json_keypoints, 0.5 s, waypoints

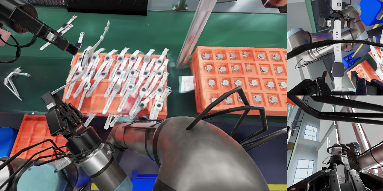R 211 230 370, 72 54 43, -48 -7 88, 21. L 322 183 421, -45 -83 -33, 47 10 -88, 59. Camera 75 -5 710, 39 1 -92, 1 -100 -1
{"right": {"points": [124.5, 164.9, 318.2, 220.5, 231.5, 352.5, 201.1, 228.6, 388.1]}, "left": {"points": [376.0, 282.6, 460.7, 341.1, 186.8, 386.2, 303.8, 179.2, 455.0]}}

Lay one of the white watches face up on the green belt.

{"right": {"points": [123.8, 164.5, 319.7, 215.4, 230.3, 362.0, 205.9, 229.0, 379.8]}, "left": {"points": [353.4, 245.8, 442.7, 319.3, 147.9, 370.7, 283.0, 141.1, 439.8]}}
